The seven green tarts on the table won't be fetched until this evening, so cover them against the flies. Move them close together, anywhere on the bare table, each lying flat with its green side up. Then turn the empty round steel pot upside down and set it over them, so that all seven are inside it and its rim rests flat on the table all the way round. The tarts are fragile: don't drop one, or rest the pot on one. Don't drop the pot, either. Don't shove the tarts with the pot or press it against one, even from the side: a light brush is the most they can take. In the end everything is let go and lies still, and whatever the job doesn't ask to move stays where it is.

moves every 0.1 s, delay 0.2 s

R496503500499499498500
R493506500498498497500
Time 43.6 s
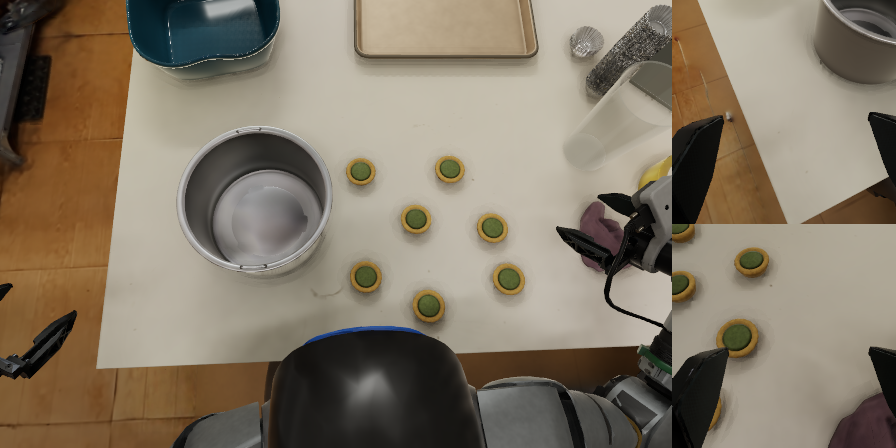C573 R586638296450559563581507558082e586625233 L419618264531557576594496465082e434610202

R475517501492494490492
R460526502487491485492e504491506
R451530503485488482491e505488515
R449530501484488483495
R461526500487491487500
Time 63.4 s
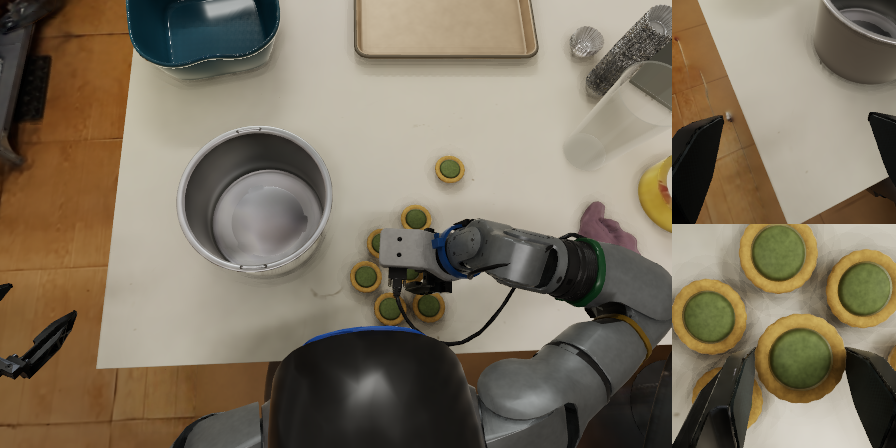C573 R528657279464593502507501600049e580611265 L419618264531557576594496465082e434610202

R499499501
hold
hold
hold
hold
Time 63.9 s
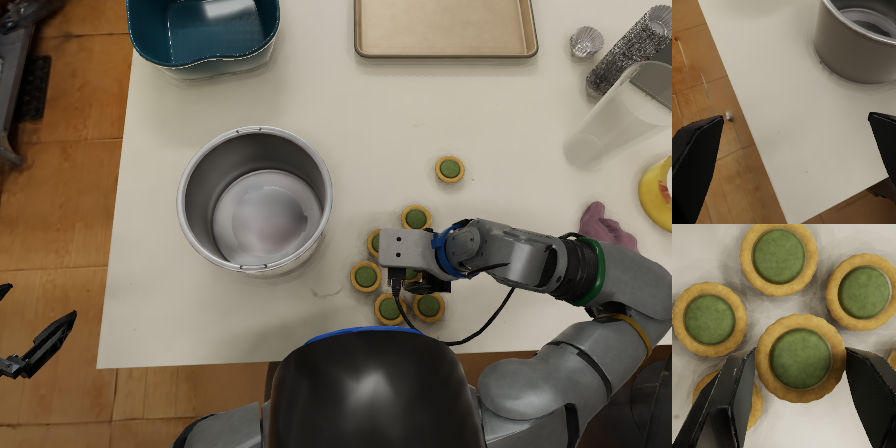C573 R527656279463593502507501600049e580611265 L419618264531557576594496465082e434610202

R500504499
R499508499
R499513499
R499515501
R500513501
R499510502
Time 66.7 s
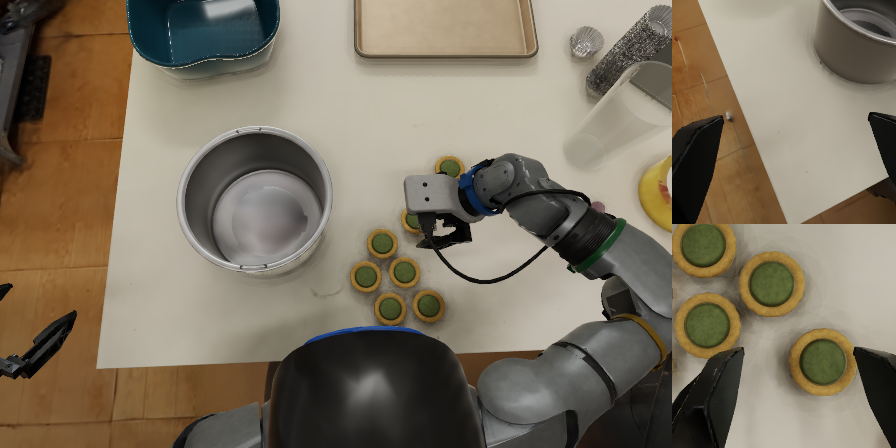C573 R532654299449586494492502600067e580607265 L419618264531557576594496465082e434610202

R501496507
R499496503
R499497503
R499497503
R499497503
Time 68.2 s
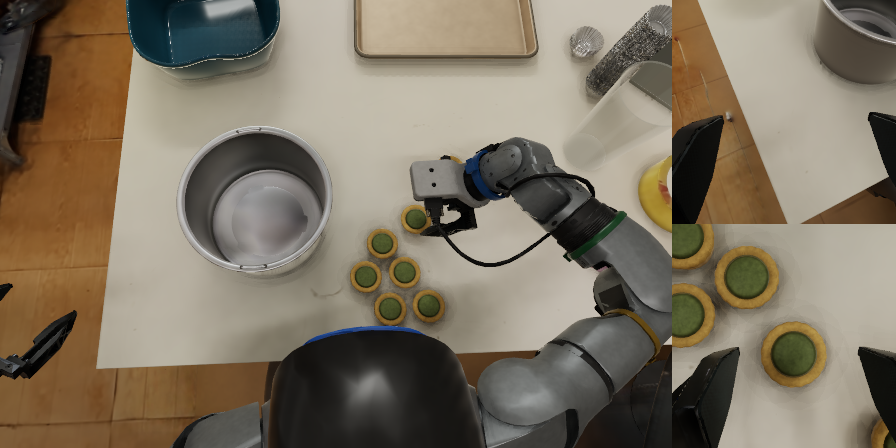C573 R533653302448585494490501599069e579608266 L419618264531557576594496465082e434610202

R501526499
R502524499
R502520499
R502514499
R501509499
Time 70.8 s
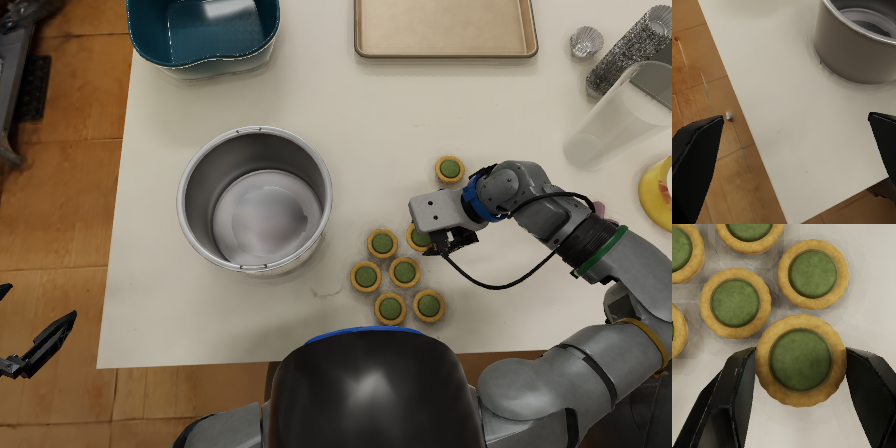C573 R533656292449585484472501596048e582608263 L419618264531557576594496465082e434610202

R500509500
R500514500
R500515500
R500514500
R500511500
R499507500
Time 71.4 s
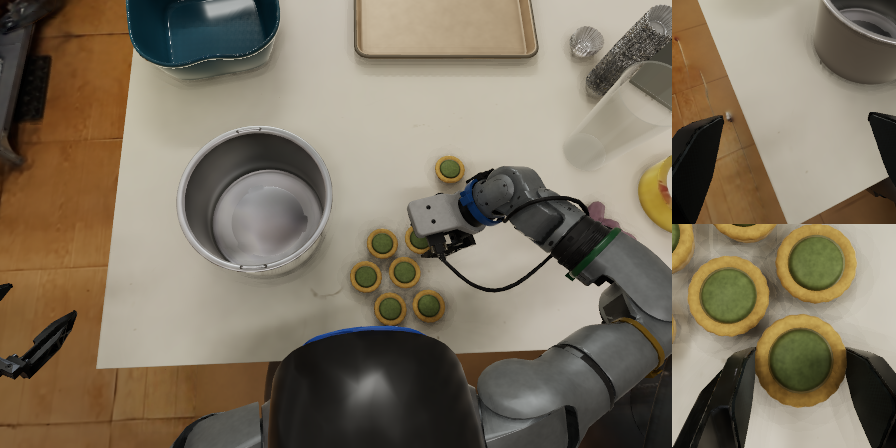C573 R533661292449585485472501596048e581610263 L419618264531557576594496465082e434610202

R499505499
R499503499499500500507
R499502499499500500507
R499501499499500500505
hold
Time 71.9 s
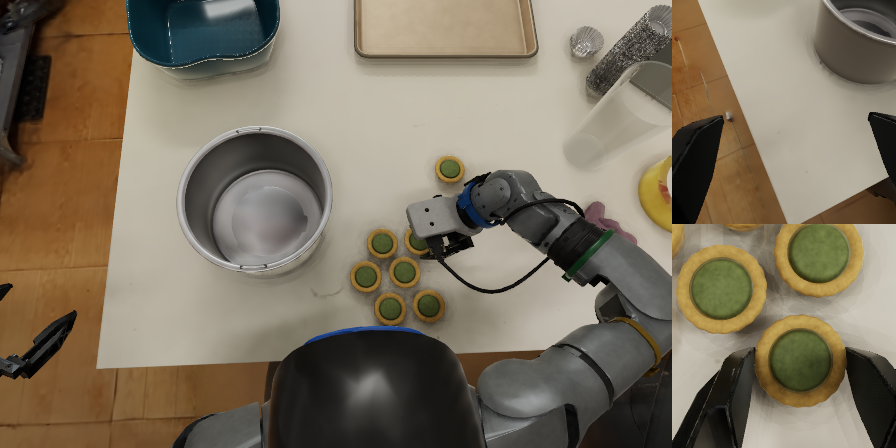C573 R534663292450585485473501596054e581611263 L419618264531557576594496465082e434610202

hold
hold
R500492500
R500483501
R502473506500506499500
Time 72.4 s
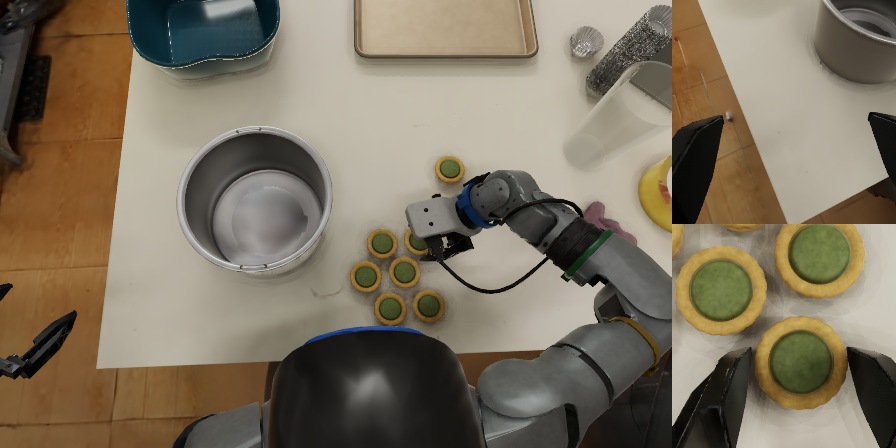C573 R533663292450585485473501596055e581611263 L419618264531557576594496465082e434610202

R504467512500512499500
R512476528499522496500
R518487542499528494500
R524497552498533493505
R527502554498534492505
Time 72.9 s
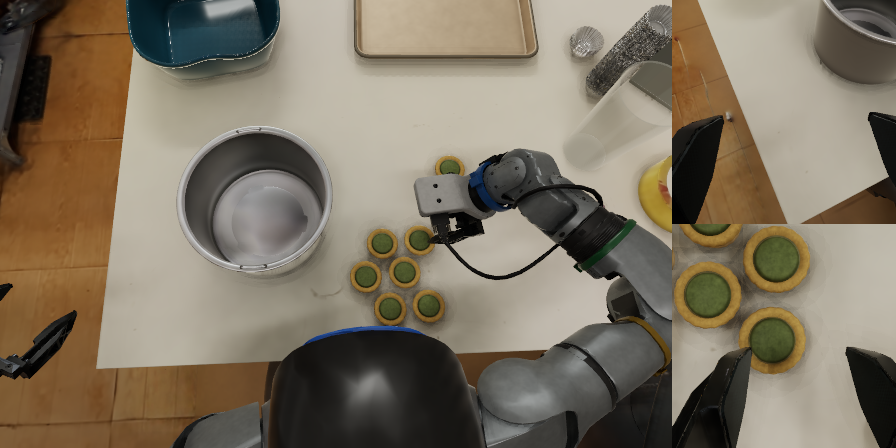C573 R536653299452588494489501599055e581606264 L419618264531557576594496465082e434610202

R527504548499530492508
R526503541499527492506
R520501530499520494508
R516499522499515495505
R510499511500508497500
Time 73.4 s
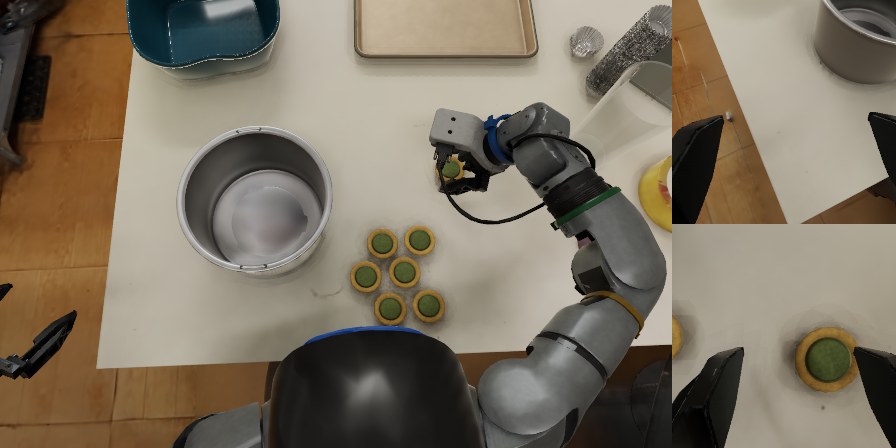C573 R545653321463592512535501594067e573607272 L419618264531557576594496465082e434610202

R506499505500503498500
R503499502
R502499502
R500498501
R500498501
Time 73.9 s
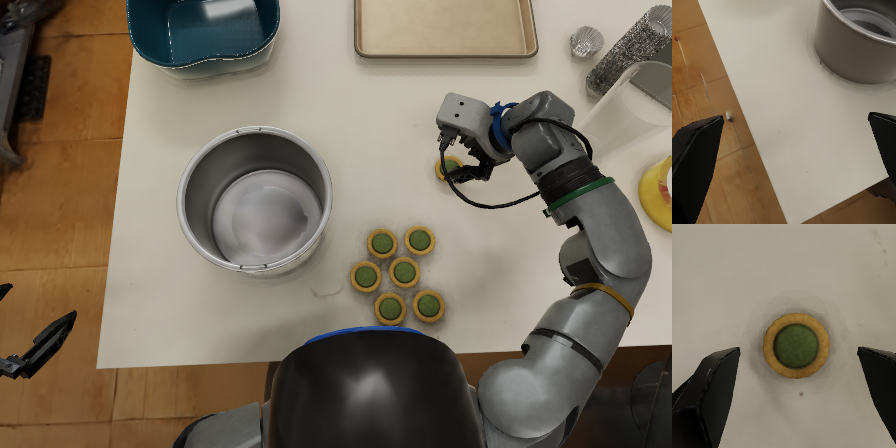C573 R548653323466593514541501591069e571606274 L419618264531557576594496465082e434610202

hold
hold
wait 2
R501506500501500500496
R500512500
R499519499
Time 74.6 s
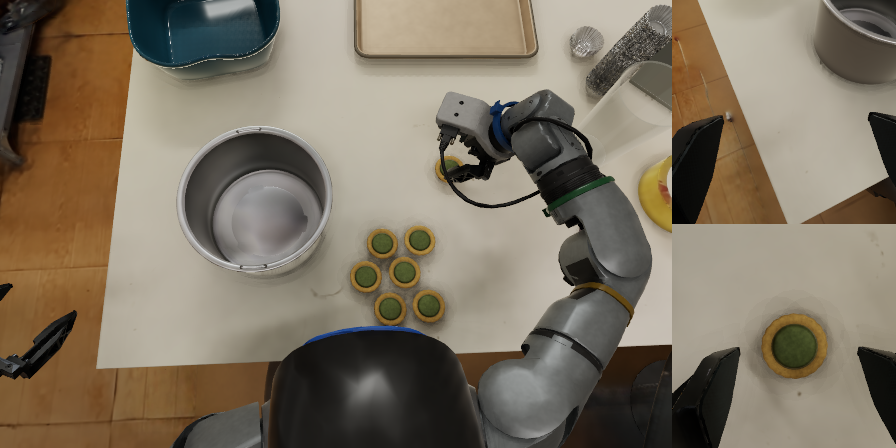C573 R548653324467593514540501591068e571607274 L419618264531557576594496465082e434610202

R497522500
R498521500
R499518501
R499511501
R499507500
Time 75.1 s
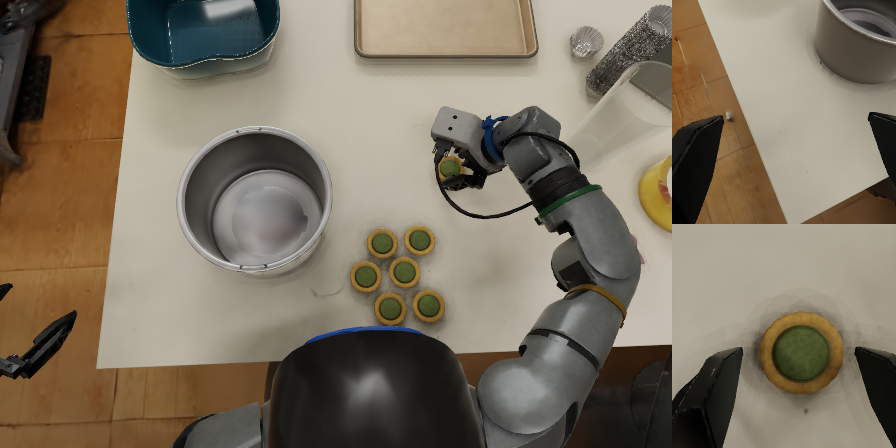C573 R548662323467593514540500592066e570610274 L419618264531557576594496465082e434610202

R499503500500501501479
R499502499499501501479
R498501500499500501490
R499502499
R499502499
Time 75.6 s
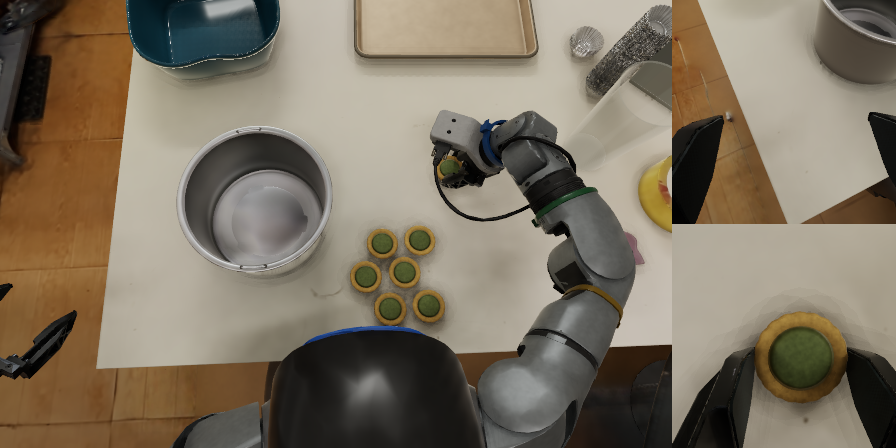C573 R548663323467593514541500591050e570612274 L419618264531557576594496465082e434610202

R499502499
R499492498500500500506
R499482498
R497472488500496500500
R496467480500491501500
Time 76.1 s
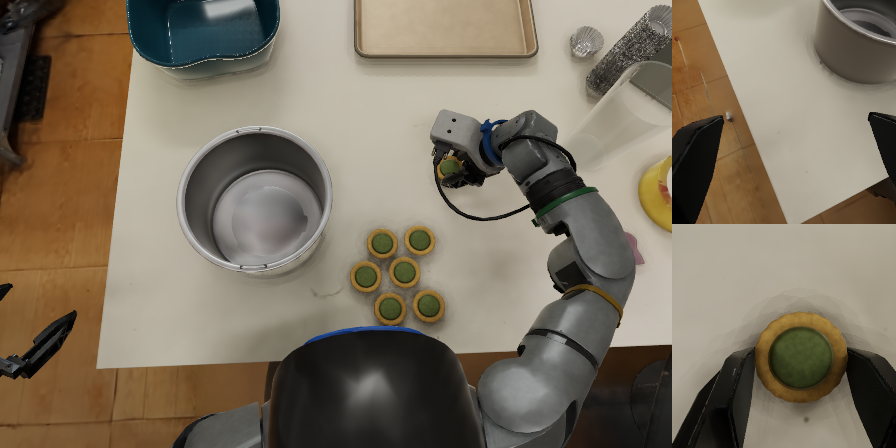C573 R548662323467593514540500591050e571611273 L419618264531557576594496465082e434610202

R493476463500485501500
R489487451499482502500
R487495438499479502500
R485497433500477502500
R484499435501476502500e520491467
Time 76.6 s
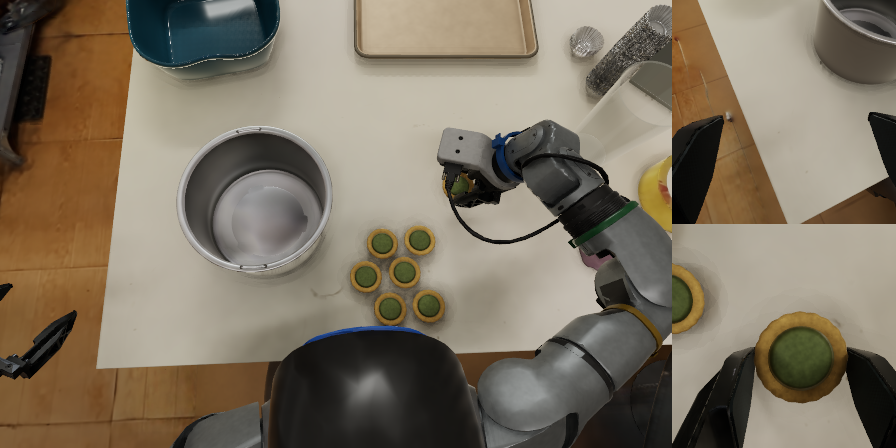C573 R548654309466594507525501597050e579604266 L419618264531557576594496465082e434610202

R483502439501477503500e514491471
R487503456502482503500
R490504469503486502500
R493504484501492502500
R498502493
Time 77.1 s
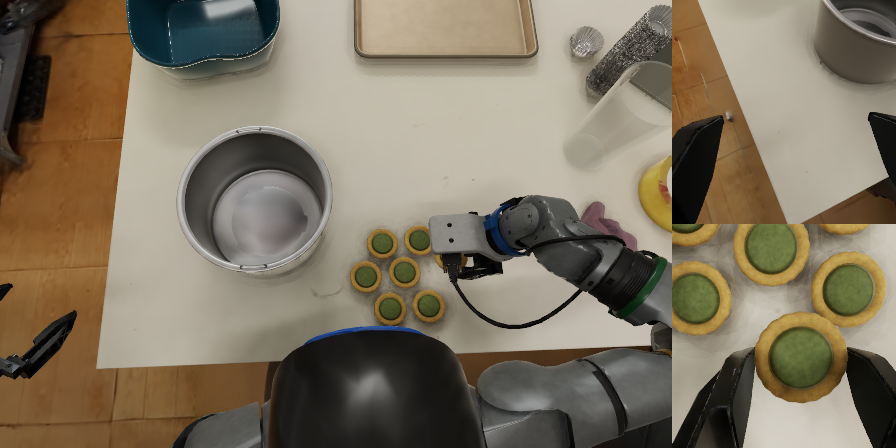C573 R543656283464593496494502600050e587600253 L419618264531557576594496465082e434610202

hold
R502501499
R503501499
R503501499
R502501499
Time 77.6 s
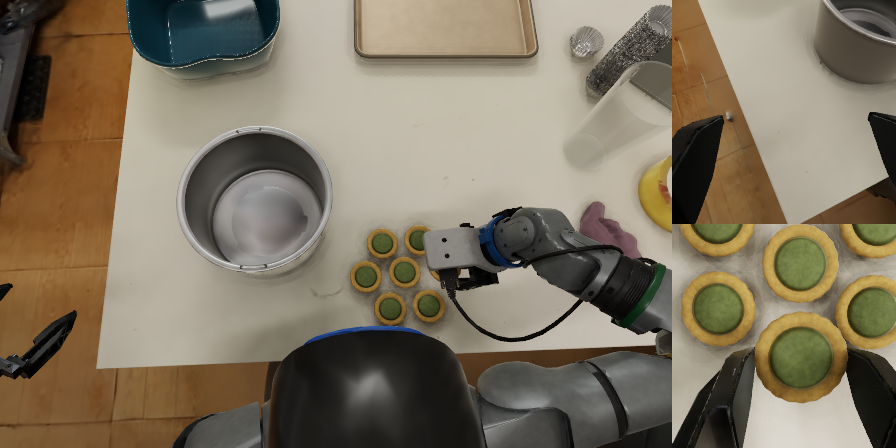C573 R541656280462592495489501599050e587599252 L419618264531557576594496465082e434610202

hold
hold
R501505500
R502509500
R501514500
R500515500 Le502492496
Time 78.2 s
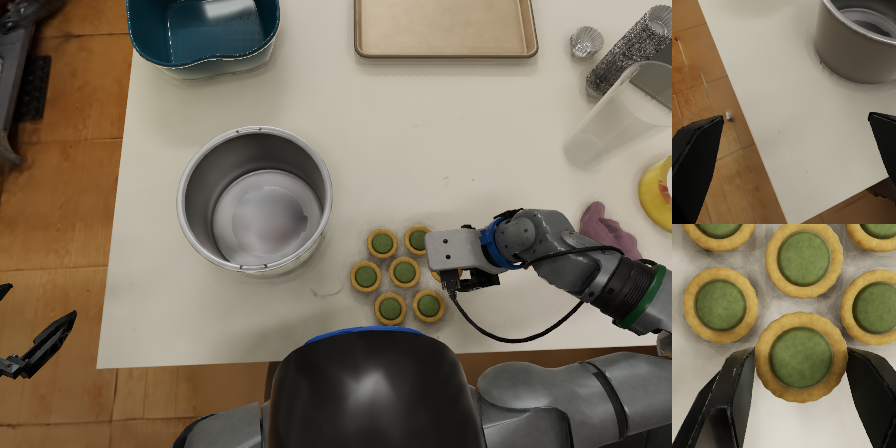C573 R542657280463593494489502599050e587600252 L419618264531557576594496465082e434610202

R499514501 Le503490495
R500512501 L501498501
R499507500 L500497502
R499504500
R499502500500500500514
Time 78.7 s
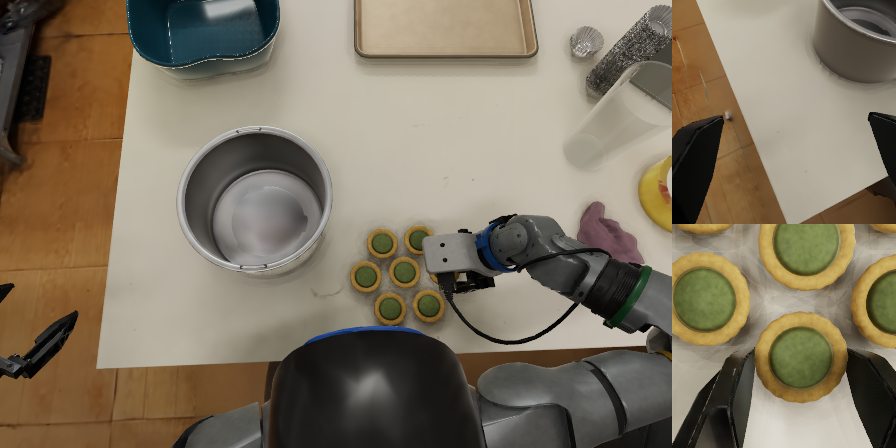C573 R543663280463593495490502599050e587603252 L419618264531557576593496464082e435608201

R499501499500500500506 Le502493497
Le502494497
hold
hold
hold
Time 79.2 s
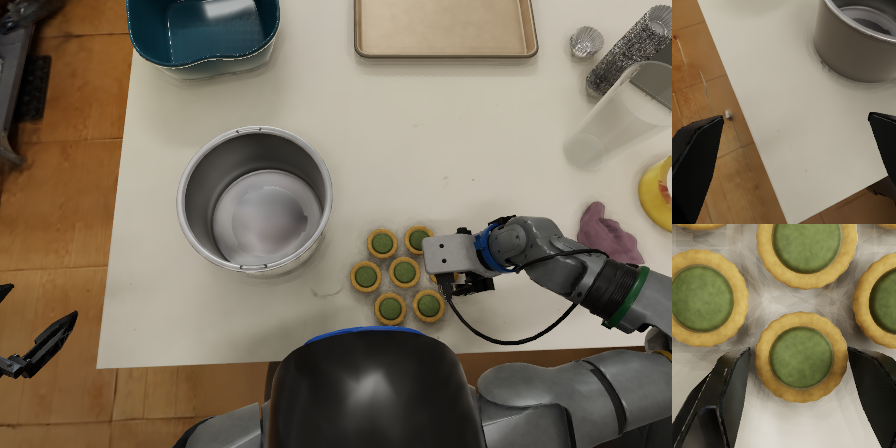C573 R543663280463593495490501599056e587603252 L419618264531558576593496465082e435607201

hold
R499490501 L504506503500504500500
R498481502 L507511507500508500500
R492472508499494507500 L517523517499516500500
R487470513497489514500 L525532525498523500500
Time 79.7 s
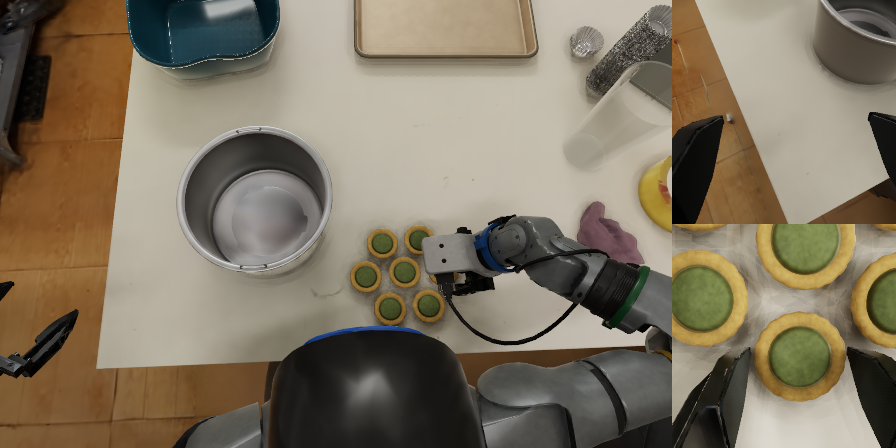C573 R542661281464593496490500599056e586604254 L420619265533557575592497461082e434607203

R477476524495485520500 L531538531498528500500
R468483531494482524500 L532540532498529500500
R465491536494485521509 L528537527498525500500
R469496537493489517509 L524533521498521500500e493486535
R464496537494495514514 L518527516498516499500e496483532
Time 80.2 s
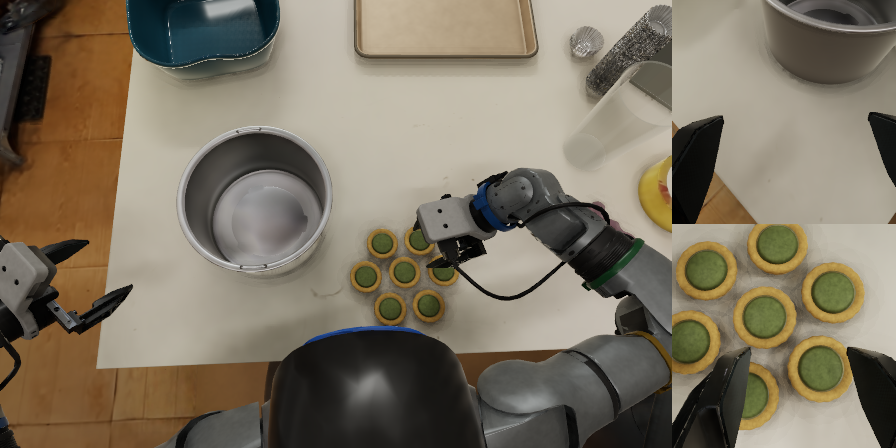C573 R530652291440577478467502594059e580610262 L433633279559558556570499428082e430607214

R460496539495499513510 L515521513499514499500
R456494537496504510514 L511518511500510498500
R455492535498507508510 L509519508499509499500
R465490526499508506505 L507527503495508499500
R473488519500506505500 L507536497489509502500
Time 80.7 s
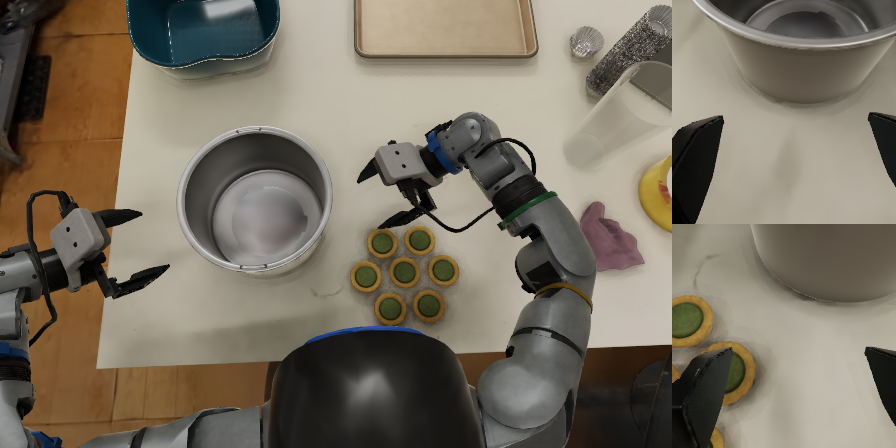C573 R510651307427562471464502593081e563618276 L441636289571553546551505414082e429604227

R486490511500504503500 L505526499492508503500
R492492506 L504518501494507503500
R497494502 L501511500496504502500
R497493502e501492502 L500505499497502502500
R496493501e501492502 L499502498
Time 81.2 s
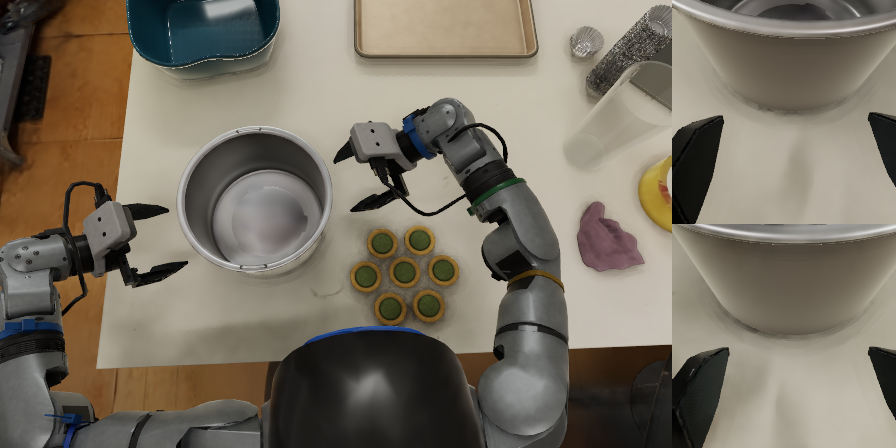C573 R504650311424559474470503595081e555618280 L444647290575557533541498409082e429614232

R497494500
R498496500
R499496501
R500497501
hold
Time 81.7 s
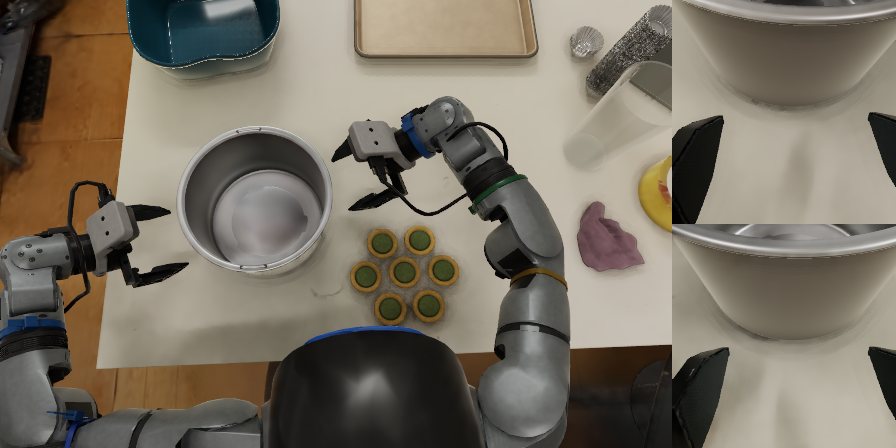C573 R503648311423559474469501595081e555616280 L444647289575558532541497409082e429615233

hold
hold
hold
Le499486503
Le500473508
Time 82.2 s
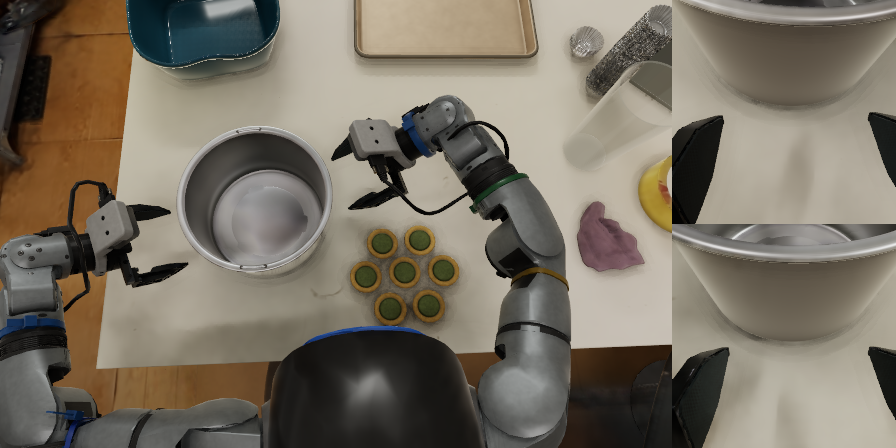C573 R503648311423559474469501595081e555616280 L444647289575558531541497409082e429614234

Le501468512
L499510494497498498500e503472515
L494511491496496499500e505473515
L488509491497493499500
L485505493499492499500
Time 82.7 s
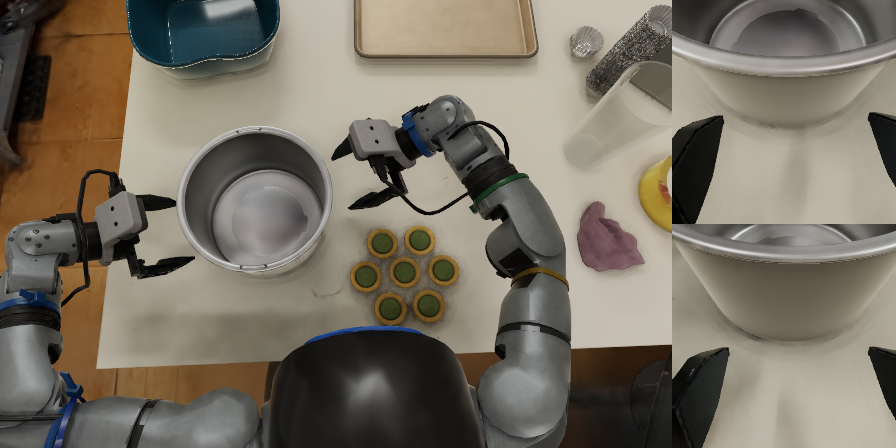C573 R503648311423559474469501595081e555616280 L448646291576559526533498406082e430604239

L490497500503494499500e501493501
L495488508507497499500e502491503
L497493505505498500500
L497500500
L499497502
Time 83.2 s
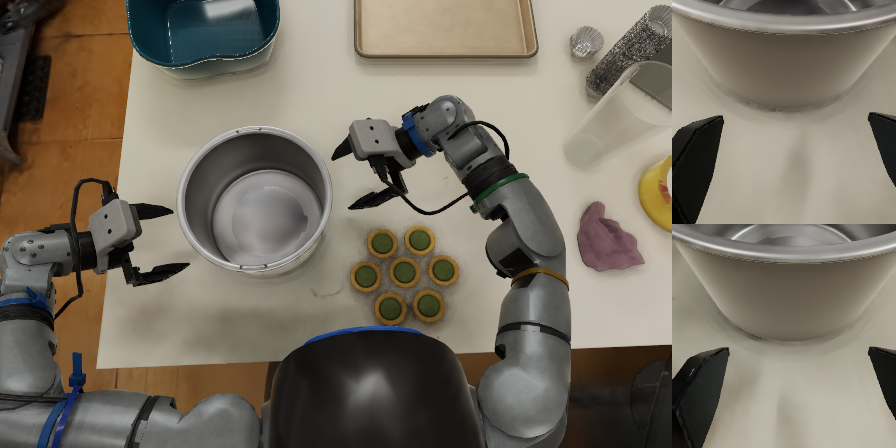C573 R503648311423559474469501595081e555616280 L444648289575559530539496408082e430601240

L500496501
L500498500
hold
hold
hold
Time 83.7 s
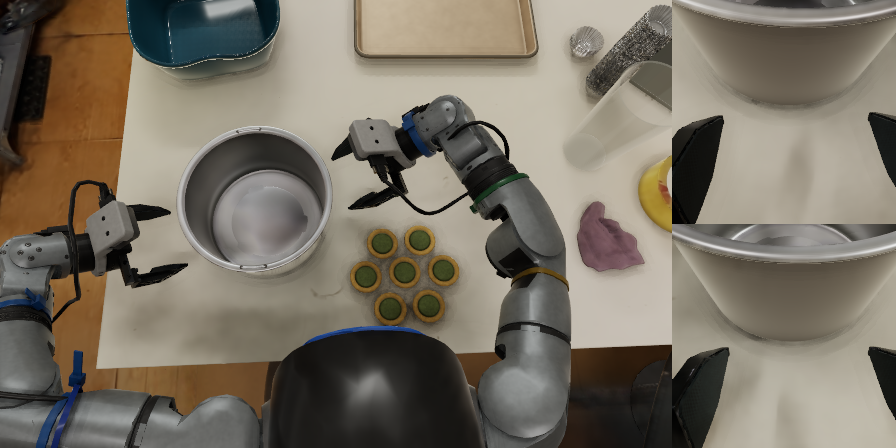C573 R503648311423559474469501595081e555616280 L444647289575559531540497408082e430600240

hold
Re501486503
Re498472506
R501503499e497476505
R503507499498502499500
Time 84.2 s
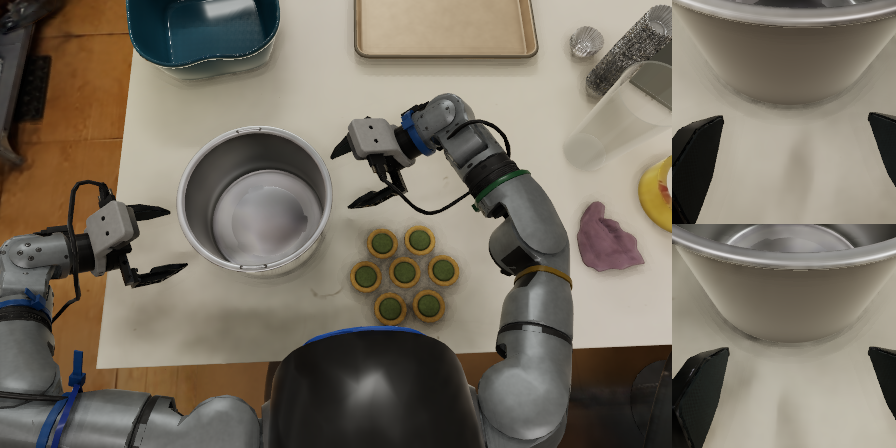C573 R503647311423559474468500595081e555614281 L444647289575559531540498408082e430600240

R503501505
R500492509504502501500
R500492509504502501500
R500494506503501501500
R500497503
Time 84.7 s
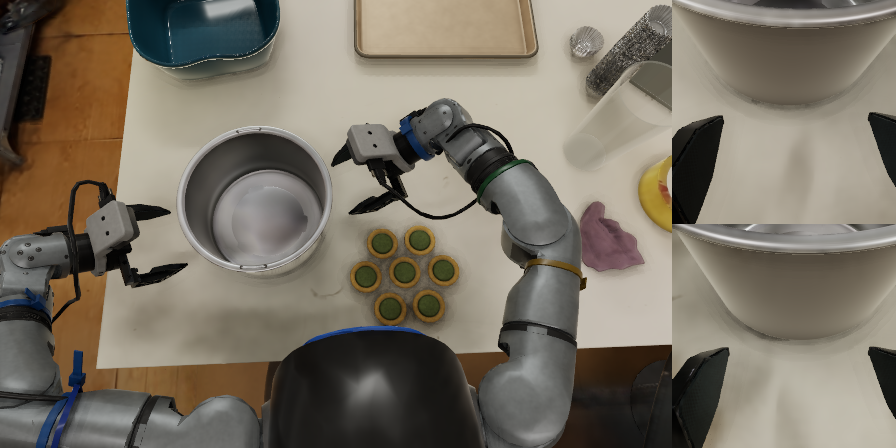C573 R503649310424559473468503595081e555609282 L444647289575559531540498408082e430600240

R500498502
hold
hold
hold
hold
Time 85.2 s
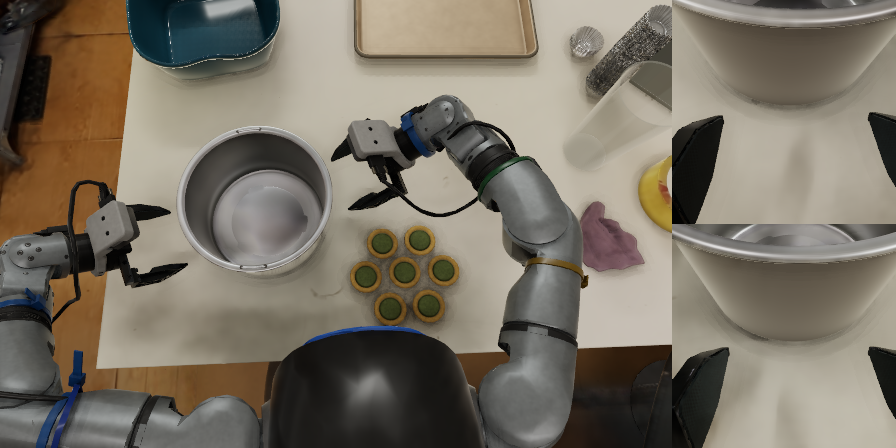C573 R503648311424559474469502595081e554609282 L444647289575559531540498408082e430601241

R496506499 L503506504500502500500
R493512497 L506512507500505500500
R486517494500499500500 L512515511500506500500
R481519492 L516514514501506500500
R483514493 L515509511501504500500
R489509495 L510505508
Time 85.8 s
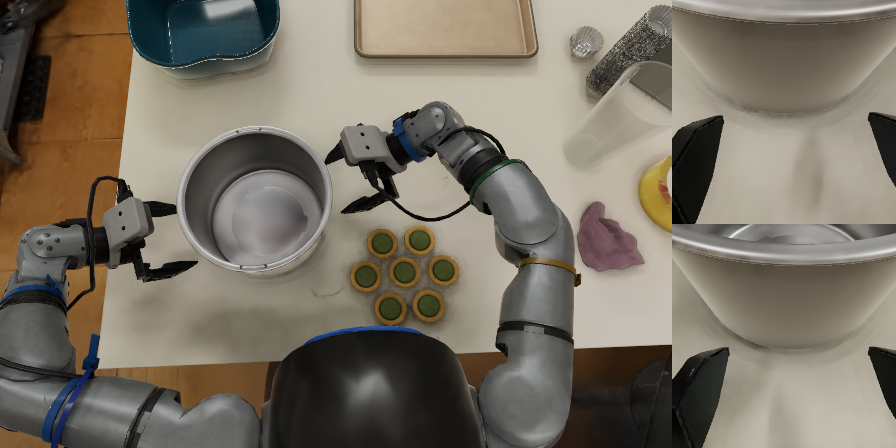C573 R499651310423558474468501595081e552610282 L448652292577559525533497406082e431603245

R489503492499497501500 L511498506502501498500
R484498488499493505500 L515496506503504496500
R481494486498492508500 L517493506505505494500
R476490484498491511500 L521490508507507493500
R477487484499492510500 L520487509507507493500
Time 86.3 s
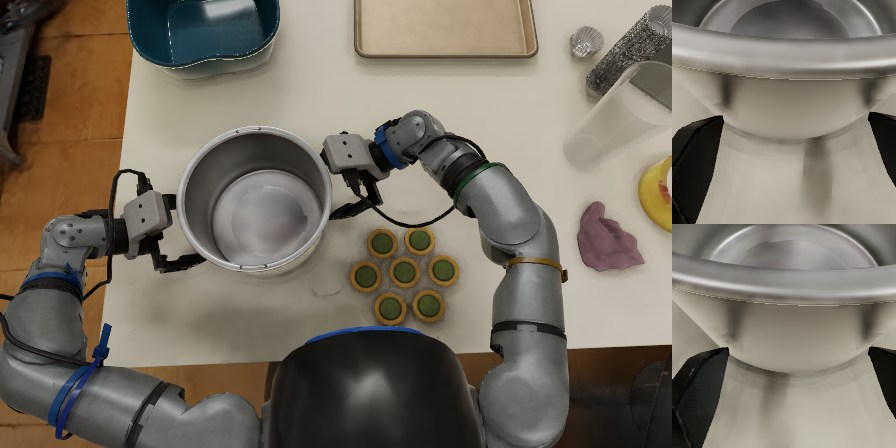C573 R495653309423557473467500594082e549612282 L452653294578557525532498405082e432604248

R477484485499492510500 L520484509507507494500
R478478483499491509500 L519478508507507495500
R478472483499492508500 L519472507506507495500
R482466481503492510500 L523467503509507497500
R487464478506491512500 L527465500513507498500
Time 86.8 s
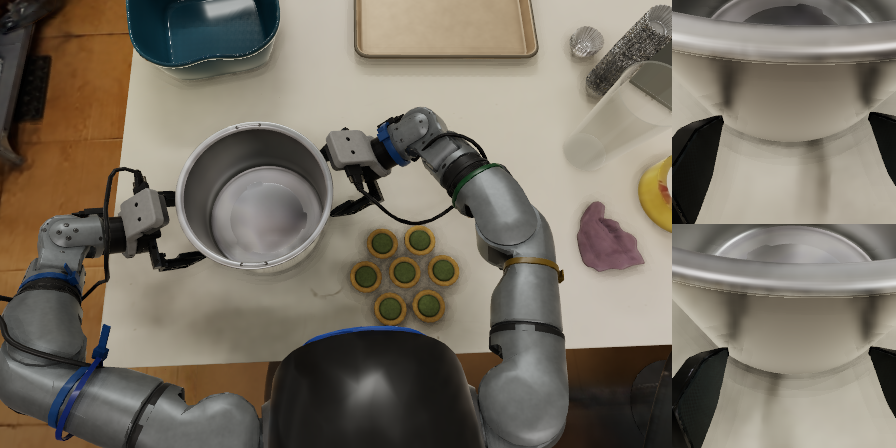C573 R495651310421555473467499594082e550612282 L452650295579555526532500405082e432604247

R489468476509491513500 L529471497515506499500
R489473476511490513500 L529480496515506500500
R484480478508490511500 L525487499511506500500
R481485480504490509500 L521491502507507499500
R479487482502490508500 L518492503504507497500
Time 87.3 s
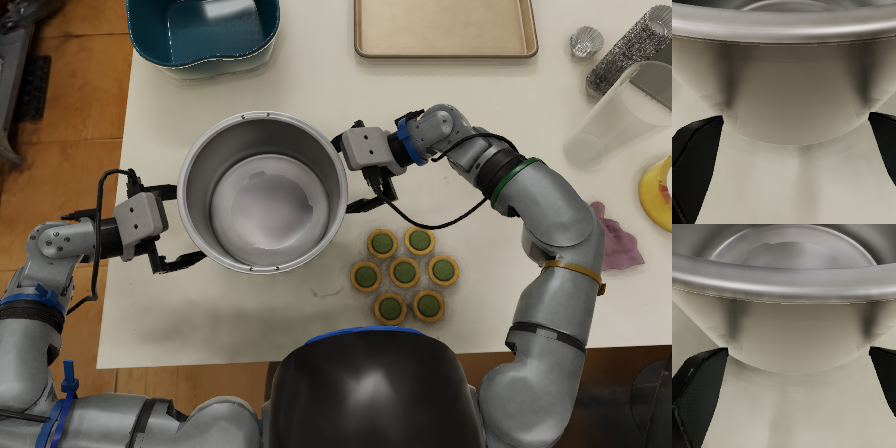C573 R499643308418554479468487594082e559606281 L456641293578552534531514406082e430598239

R478486482501490508500 L518491503504507497500
R479486482501490508500 L518490504504507497500
R479486482501490508500 L518491503504507497500
R478486482501490508500 L518490503504507497500
R478486482501490508500 L518490503504507497500
R485480480509490512500 L524484500512507498500
R492473477516490515500 L531477497520508500500
R495470475521491517500 L535473495526509501500
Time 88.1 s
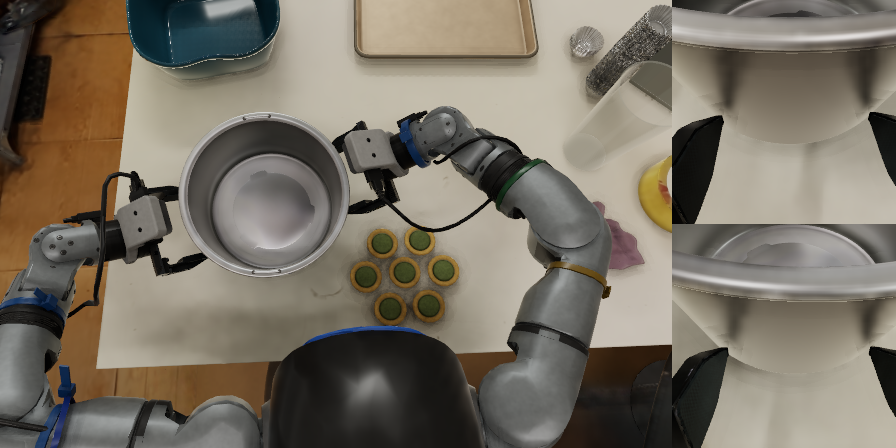C573 R499642308418554481468485593082e561605280 L457641293577553535531516406082e430598237

R495471474522491516500 L536474495526509501500
R493473474522491516500 L535475495526510501500
R492473474522491516500 L535474495527511501500
R491473473522491516500 L535474495527512501500
R491473472522491516500 L535474495528513500500
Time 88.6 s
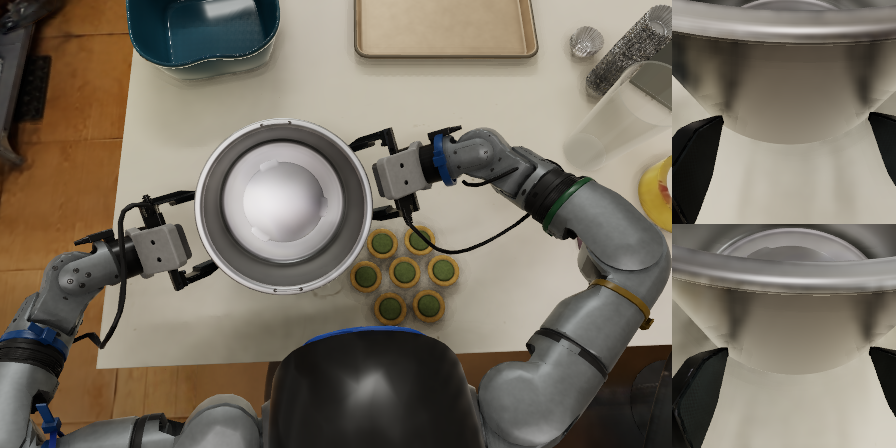C573 R506636305412548499473452583082e573601273 L464635291575545549527547416082e430597229

R490475472522491516500 L535474494527514499500
R489476471521490516500 L535475492527515499500
R488478469521490515500 L534477491526515498500
R489478468521490515500 L534479490525516498500
R488480467520491514500 L534481490524516498500
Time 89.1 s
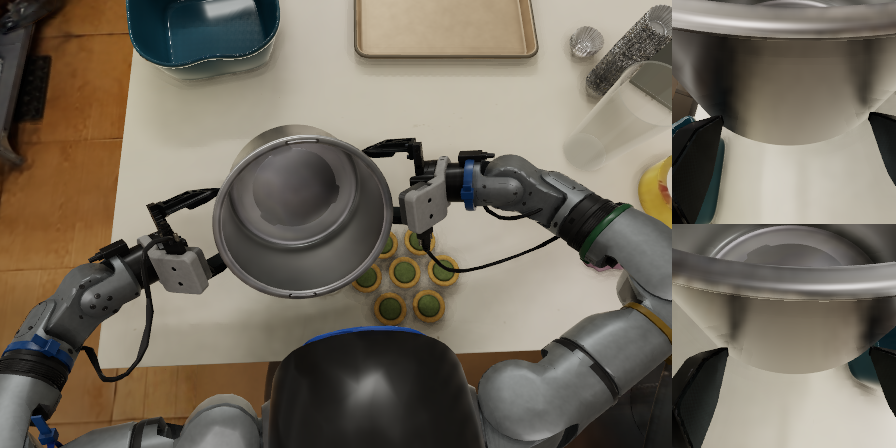C573 R511632304409538516481427566082e579599266 L468631291574534558518572433082e430597227

R488482467520491514500 L534482489523516498500
R488484467520491513500 L533484489522516498500
R488485468520491513500 L532486489522516498500
R489487469520491512500 L532488490522516498500
R489489470520491512500 L531490490522516498500
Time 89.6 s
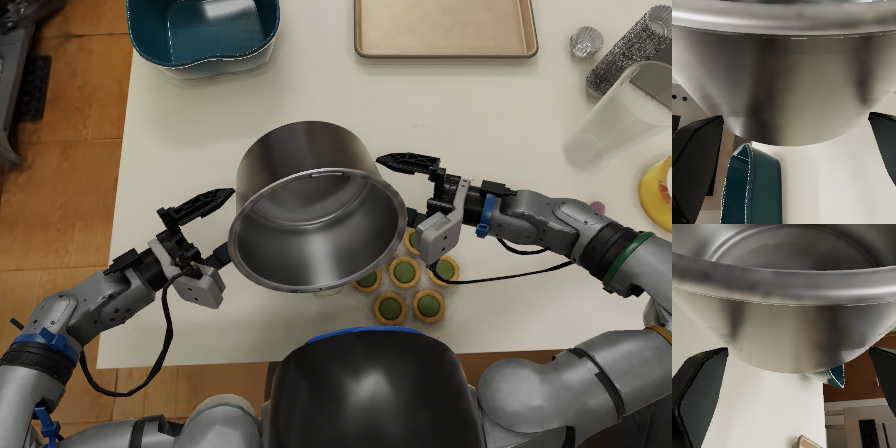C573 R516629302408523533492409540082e584599259 L472629292576520561508591459082e430597229

R489489471521491511500 L531490490522516499500
R489489471521491511500 L530490490521516499500
R490484472521490510500 L530486490521516499500
R492481472521490509500 L530482490522517499500
R492481473522490508500 L529481490522517499500
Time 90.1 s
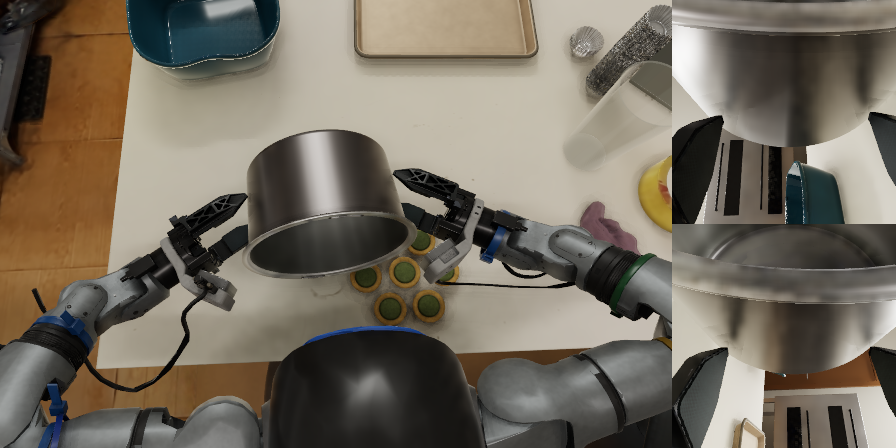C573 R520628300410504543499400507082e586599255 L475628293580505559501600490082e430598234

R493484474521490508500 L529484489522517499500
R494487475521489506500 L528487490522518499500
R495488476522489505500 L528488490522518500500
R496490477522489504500 L528490490522519500500
R497492478521488503500 L527491489522519500500
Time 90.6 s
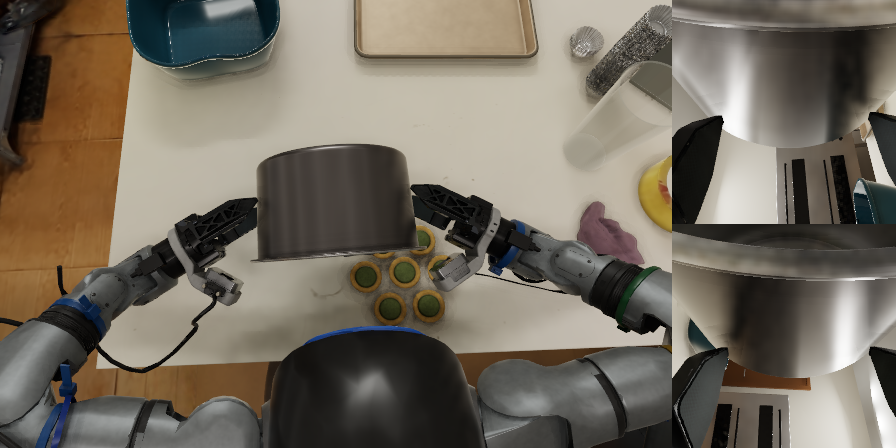C573 R524623297410486540502404470082e587599253 L479623294587489549498596527082e430599240

R498493479521488501500 L526493489521519501500
R499494479521487500500 L525493489521519501500
R500496479521487499500 L525494490521518502500
R501497480520487497500 L525496489521518502500
R502498480520488496500 L525497489521518502500
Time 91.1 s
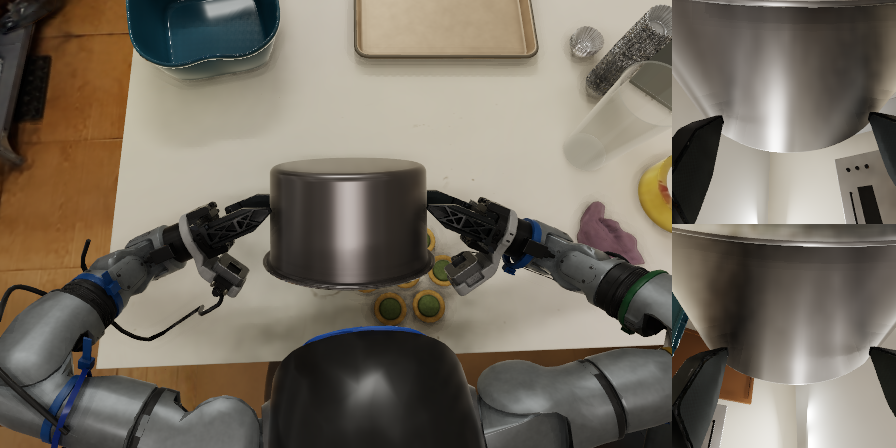C573 R528622294407480530500417444082e587600252 L483623293593481532499585552082e432601246

R503499481520488495500 L525497489522518503500
R503500481520488494500 L524498489522518504500
R503501481519489493500 L524498488521518505500
R504502481519490492500 L524500487521517505500
R504502482519490492500 L524500487521516505500
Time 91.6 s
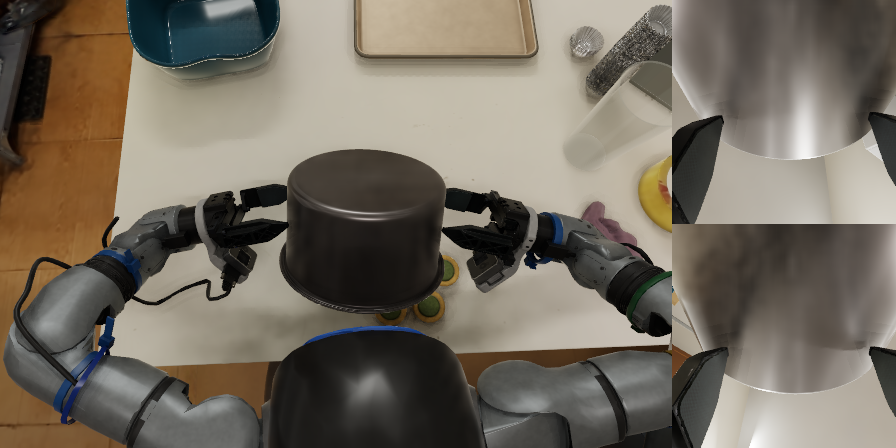C573 R533623291402487516496437423082e587599251 L488624292598483511503567574082e435603253

R504504483519491491500 L525500487522515506500
R505505483518492490500 L525501487521515507500
R506506482518493490500 L526501487522514508500
R506507483517494490500 L527502487522513508500
R506509483517494491500 L527502486522512508500
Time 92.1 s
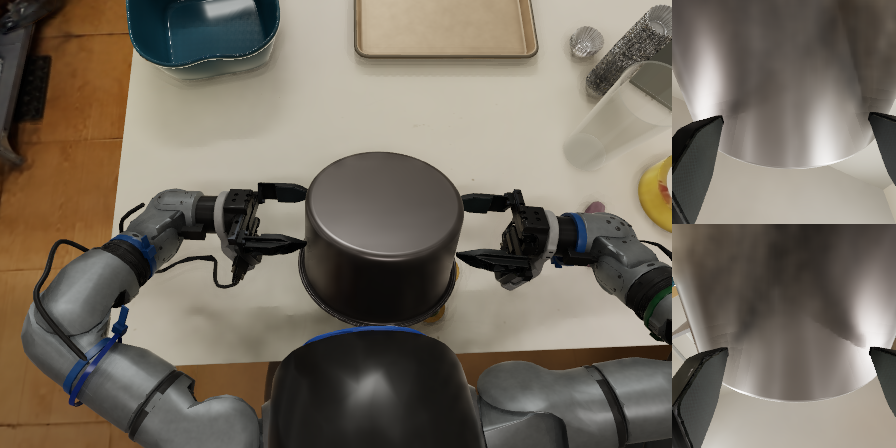C573 R539625287400503508492460409082e587595248 L494627290600495493508545589082e437604257

R506510483517495491500 L528502485522511508500
R505510483516496492500 L528502485520510508500
R504509485513497493500 L527501485518509507500
R501506487511496496500 L525500486515508505500e503499504
R500504488509496498500 L522498487513508502500e503499503
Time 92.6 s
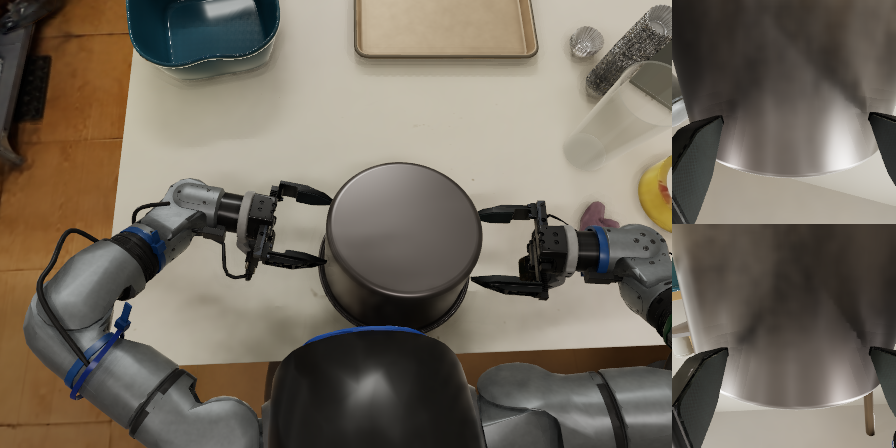C573 R545629282402520509488485402082e587591245 L500631287598516485511521597082e438602258

R499502489508496500500 L521493488511507500500
R498502490507497500500 L520491489510507499500
R498502491506497501500 L519491489509507499500
R497502491505496501500 L518491489508506499500
R497502491505497501500 L518491489508506498500
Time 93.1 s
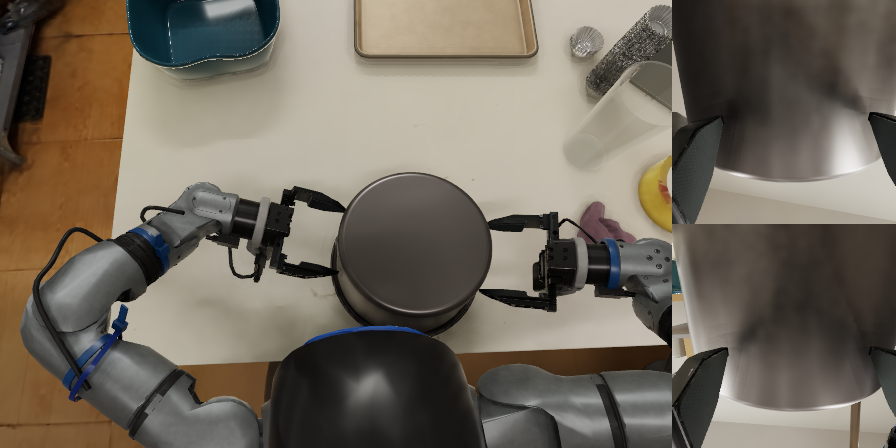C573 R548631279404527512487497401082e587590243 L503634285595527486512509599082e438601258

R497502491504497501500 L517492488507506498500
R495500492503496502500 L516490490506507497500
R494499493502496503500 L514489491505506496500
R493499494501496503500 L513489491504506495500
R493499494501497503500 L514489491504506495500
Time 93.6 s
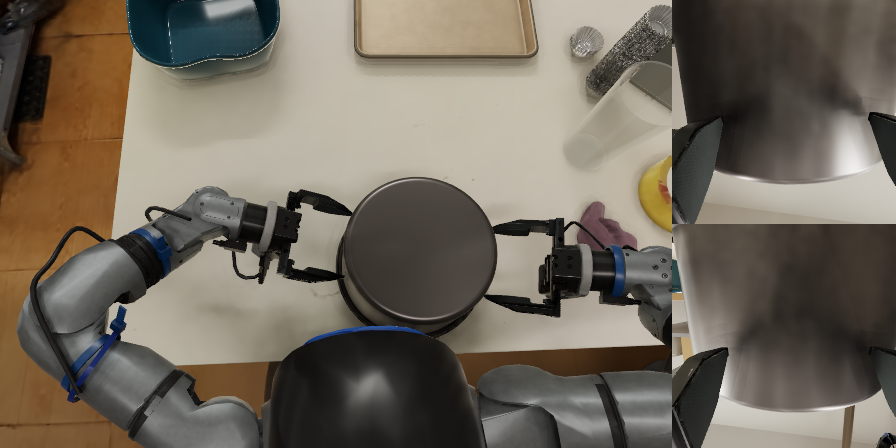C573 R550633278405529513487502401082e587590243 L505635284594532487512504599082e438600258

R492499494501497503500 L513488492503506495500
R492498494500496503500 L513488491503506495500
R492498494500496503500 L513488492503506495500
R492498494500496504500 L513488492503506495500
R492498495500497504500 L513488492503506495500
